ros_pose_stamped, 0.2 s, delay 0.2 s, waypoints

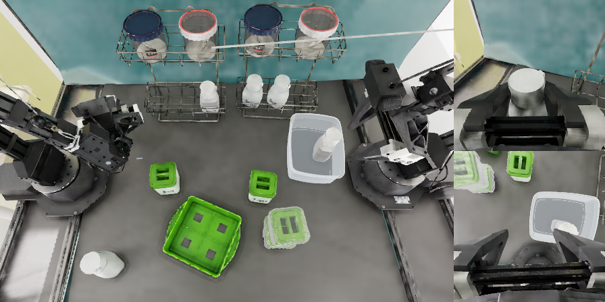R -19 -260 269, 0 42 -91, 100 -1 -1, 62. L 178 326 150, 92 34 -17, 34 -94 -2, 38. Camera -258 -1 701, 45 0 -89, -2 -100 -1
right_pose: {position: {x: -0.0190, y: -0.2600, z: 0.2688}, orientation: {x: -0.695, y: -0.685, z: -0.152, w: 0.155}}
right_gripper: {position: 0.0623}
left_pose: {position: {x: 0.1783, y: 0.3262, z: 0.1502}, orientation: {x: -0.755, y: -0.128, z: -0.632, w: 0.120}}
left_gripper: {position: 0.0380}

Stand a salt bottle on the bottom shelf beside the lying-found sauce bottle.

right_pose: {position: {x: -0.0183, y: -0.2608, z: 0.2680}, orientation: {x: -0.700, y: -0.681, z: -0.151, w: 0.151}}
right_gripper: {position: 0.0630}
left_pose: {position: {x: 0.1764, y: 0.3219, z: 0.1529}, orientation: {x: -0.755, y: -0.129, z: -0.632, w: 0.113}}
left_gripper: {position: 0.0269}
